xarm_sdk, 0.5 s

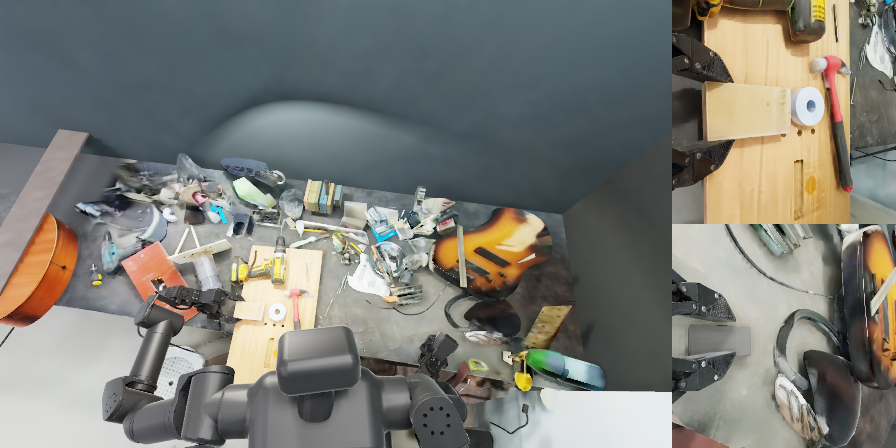R 167 -415 28, 50 -44 -75, -66 -75 0, 37. L 301 304 41, -8 -66 -74, -99 12 0, 62. Camera 32 -40 1308, 44 -1 -90, -3 -100 0
right.set_servo_cartesian([166.9, -415.3, 28.2, 179.9, -41.4, -41.3])
right.set_gripper_position(289)
left.set_servo_cartesian([300.8, 304.1, 40.8, 179.6, -41.9, -96.7])
left.set_gripper_position(486)

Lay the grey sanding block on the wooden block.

right.set_servo_cartesian([199.6, -398.7, 87.9, 179.7, -42.0, -22.9])
right.set_gripper_position(157)
left.set_servo_cartesian([300.7, 304.0, 40.9, 179.5, -41.8, -96.6])
left.set_gripper_position(316)
